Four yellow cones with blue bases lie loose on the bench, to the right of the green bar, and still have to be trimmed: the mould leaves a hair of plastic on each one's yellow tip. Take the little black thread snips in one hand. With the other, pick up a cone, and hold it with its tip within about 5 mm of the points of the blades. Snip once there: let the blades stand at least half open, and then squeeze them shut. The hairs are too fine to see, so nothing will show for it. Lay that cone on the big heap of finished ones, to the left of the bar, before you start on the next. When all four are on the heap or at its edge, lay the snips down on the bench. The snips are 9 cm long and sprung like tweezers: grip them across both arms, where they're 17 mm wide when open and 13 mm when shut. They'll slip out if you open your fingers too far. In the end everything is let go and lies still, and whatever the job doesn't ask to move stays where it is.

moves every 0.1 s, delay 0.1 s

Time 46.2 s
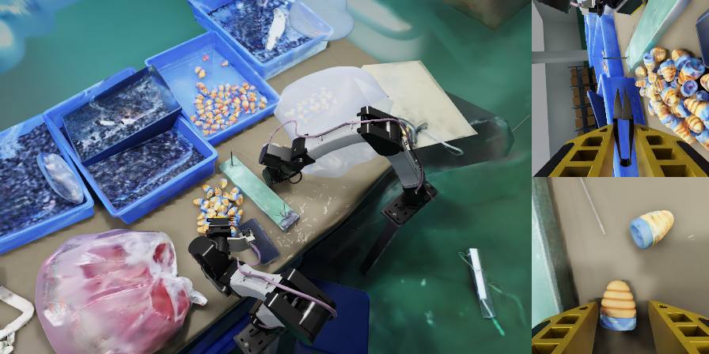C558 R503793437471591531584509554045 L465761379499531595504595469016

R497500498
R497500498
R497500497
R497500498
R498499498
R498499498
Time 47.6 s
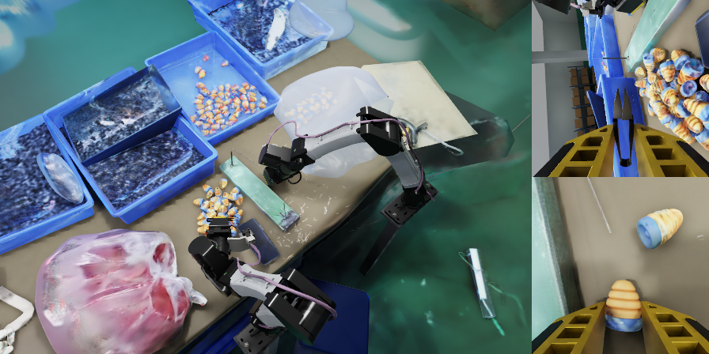C558 R502794437469591529583510555029 L465761379499531595505595469016

R498489491499490498493
R495475480499476497490
R492460470498464496490
R488447458499452498490
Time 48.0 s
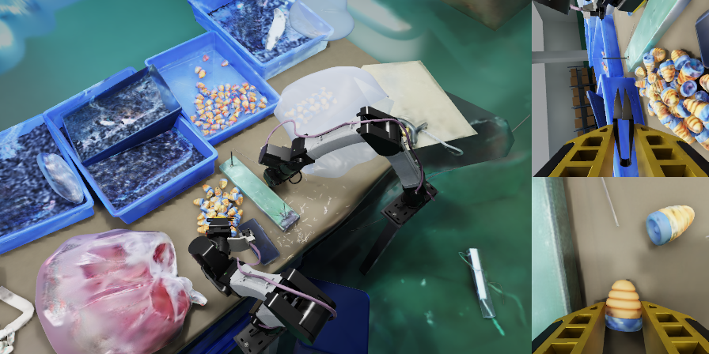C558 R502794435470592525576508564029 L465761379499531595505595469016

R484435449499444502490
R482435438500439506490
R483441433501437508490
R485451431502438510490
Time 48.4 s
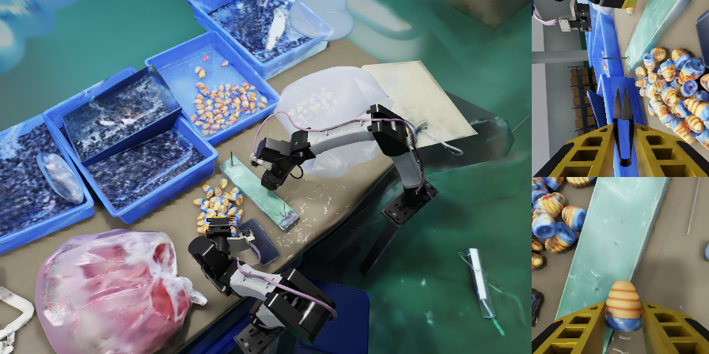C558 R497781422462592506536508593029 L465761379499531595505595469016

R486456431503440512490
R485459436503445515490
R484460441503449518490
R482464447502459517490
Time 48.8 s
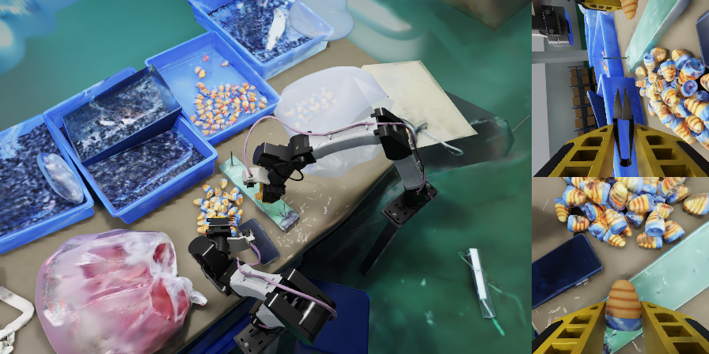C558 R492773404457589485480507598029 L465761379499531595504595469016

R480467452502467516490
R477471456500479512490
R477480460499487508490
R481491468499493503490
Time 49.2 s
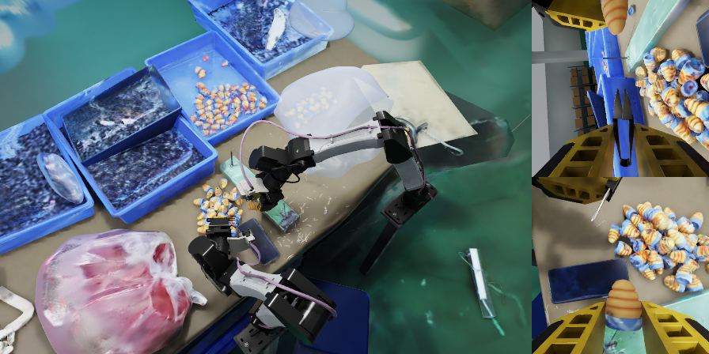C558 R485764391452583474451499587029 L464761379499531595504595469016

R485496475499496500490
R489496482
R492495486
R496495489
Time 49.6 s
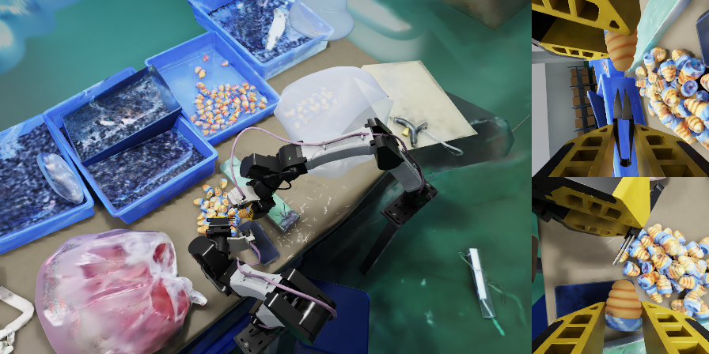C558 R480763385451583471448499585029 L464761379499531595504595469016

R498496491
R499496492
R499496492
R499496493
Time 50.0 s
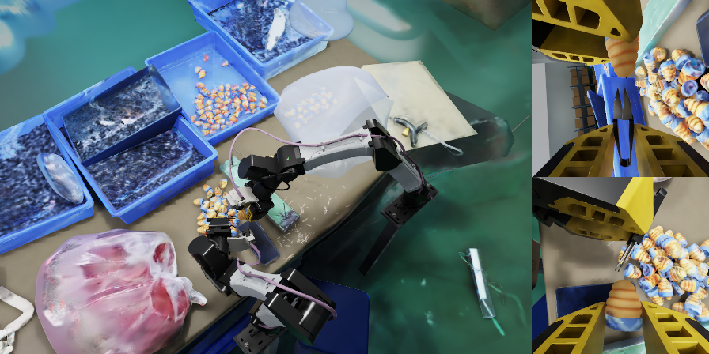C558 R479763384452583471447499585029 L464761379499531595504595469016

R499496493
R499495493
R499496494
R499497496
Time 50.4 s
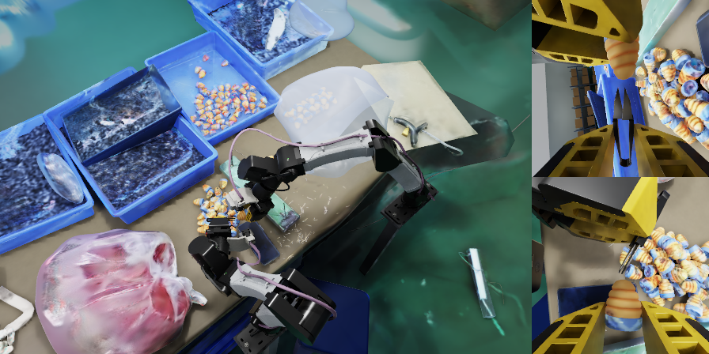C558 R479763383452583471447499585029 L464761379499531595504595469016

hold
hold
hold
hold
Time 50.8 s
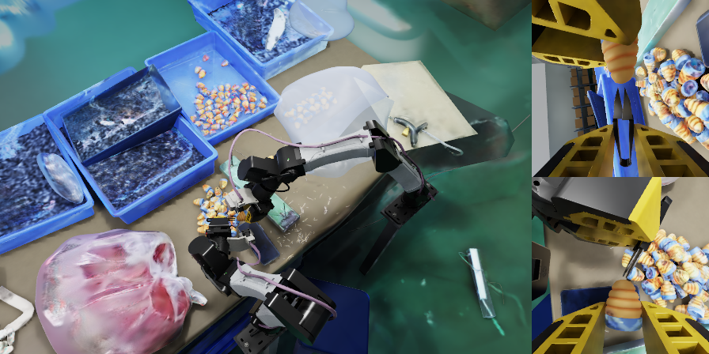C558 R479762382452583471447499585029 L464761379499531595504595469016

hold
hold
L500501500500500500494
L500501500500500500494
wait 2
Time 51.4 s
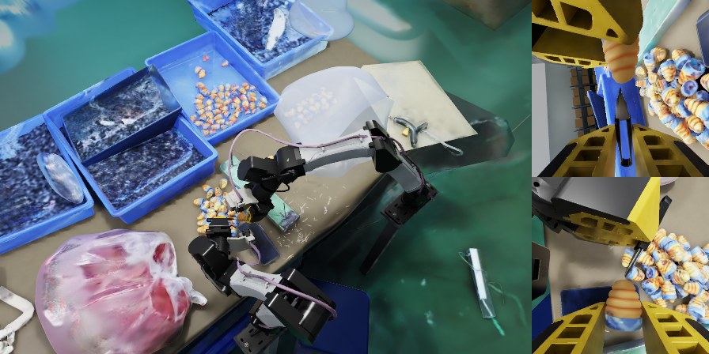C558 R479763382452583471447500585029 L464761379499531595504595469013

hold
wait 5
R500500507500501500490
R500500514500502500490
R491503526500504499490
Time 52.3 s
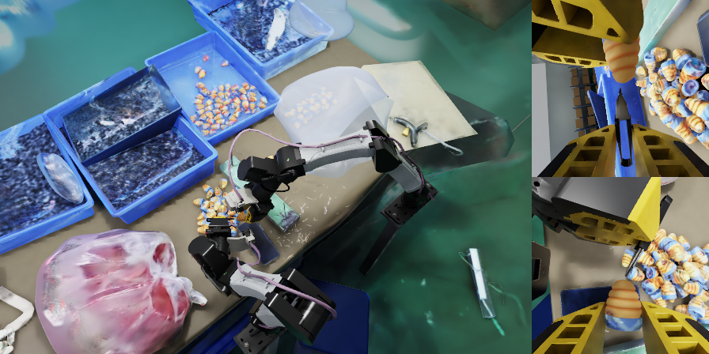C558 R479762382452583471447500585029 L464761379499531595504595469013

R483506538500507499490
R474512546501509498490
R473520547501509497490
R477528539501508496490
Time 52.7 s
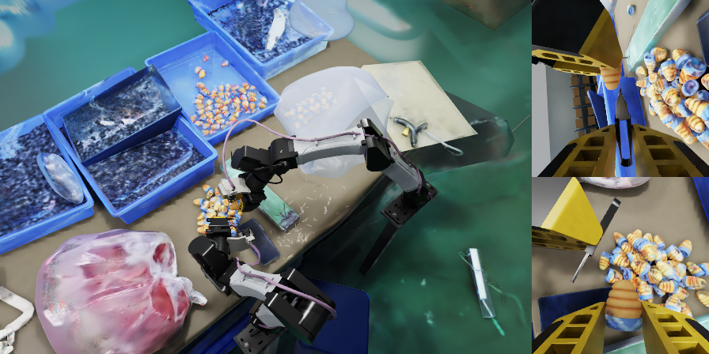C558 R472763393449582474454499589029 L464761379499531595504595469013

R483533532501507495490
R489533524501506495490
R491530519501505497490
R494525515501505498490
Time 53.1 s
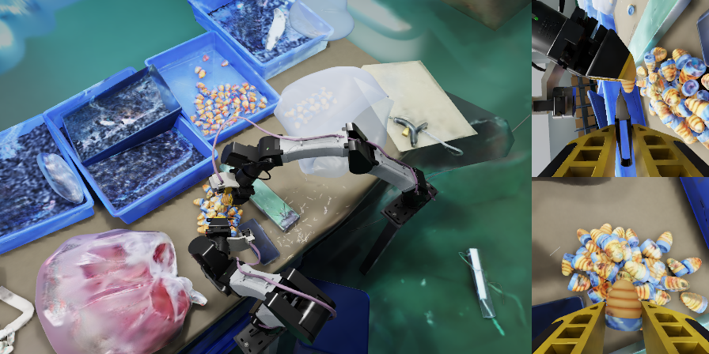C558 R465773402451584479460500592029 L464761379499531595504595469013

R493521514501505499490
R492517512500505501490
R492516511500505501490
R493512510500504501490
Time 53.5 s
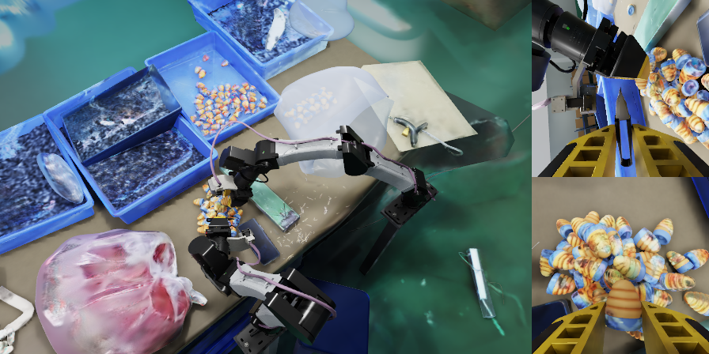C558 R464780404452586481463500593029 L464761379499531595504595469013

R495511509500504501490
R497510508500503500490
R497507507
R499507507
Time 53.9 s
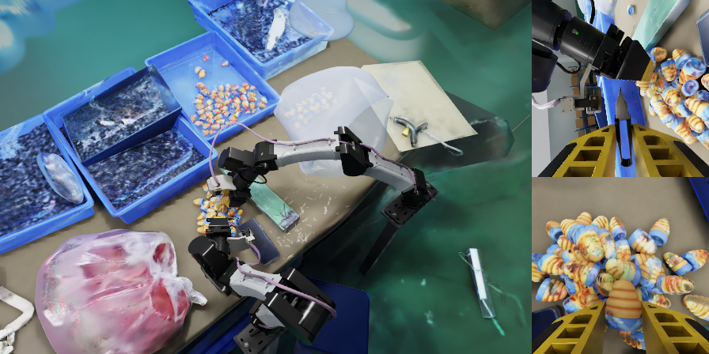C558 R463782405451585482465500594029 L464761379499531595504595469013

R499506507
R499505507
R499504507
R499504506
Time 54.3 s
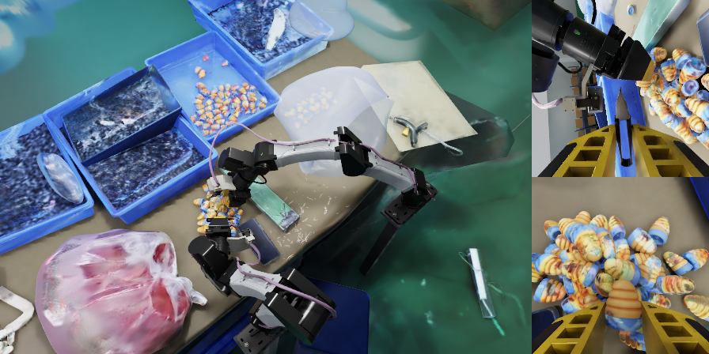C558 R463782406451585482465500594029 L464761379499531595504595469013

R500505505
R500505503
R501505501
R502505500
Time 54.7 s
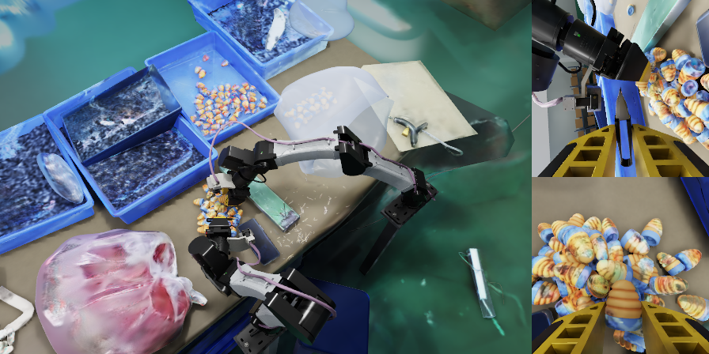C558 R462782407450585483467500594029 L464761379499531595504595469013

R502504499
R502502499
hold
hold
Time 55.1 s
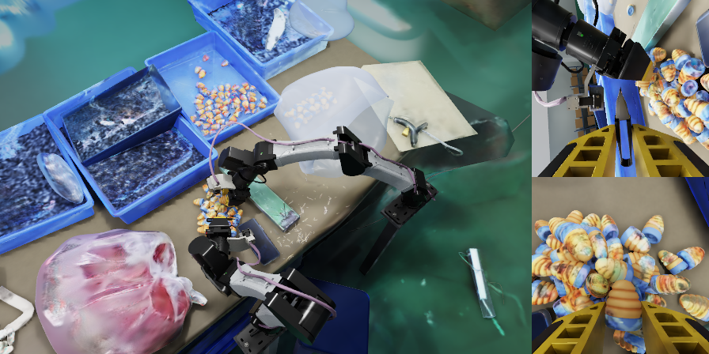C558 R462784407451585483467500594029 L464761379499531595504595469013

hold
hold
hold
R500498500500500500514
R500499500500500500509
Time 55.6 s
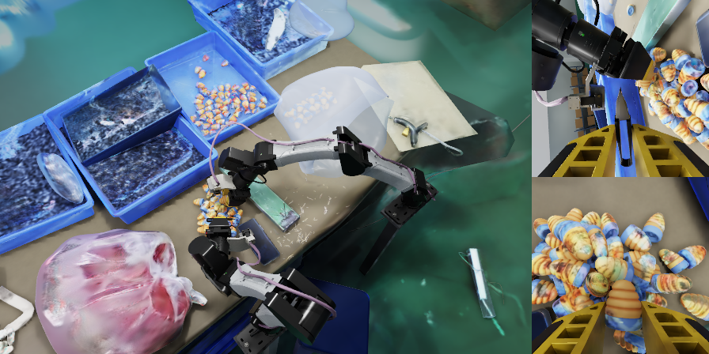C558 R463784407451585483467500594030 L464761379499531595504595469013

R502496502499504498505
R504493505497508497500
R511485512493519492500
R515476519489529489500
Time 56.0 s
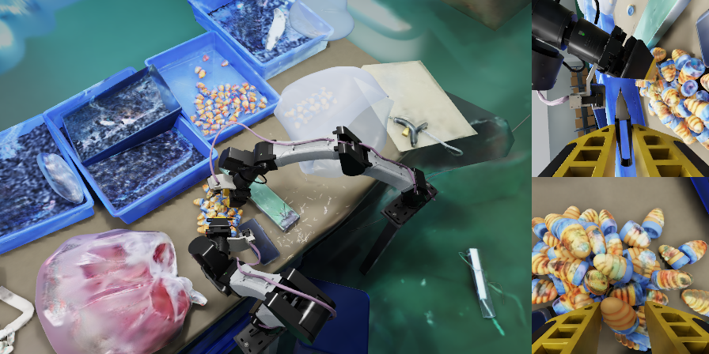C558 R464784408452586483471502596038 L464761379499531595504595469013

R521468528487540486500
R526468534486547484500
R534476538485551482500
R538484538485553481500
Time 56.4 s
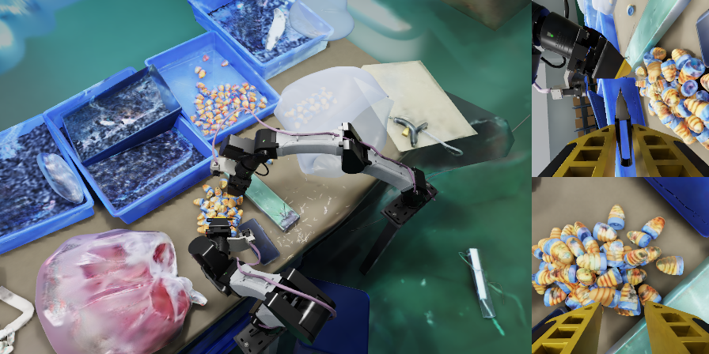C558 R467774415456589489507515599038 L464761379499531595504595469013

R542495538486555480500
R542497539488556482500
R541503539490556484500
R540505540492557485500
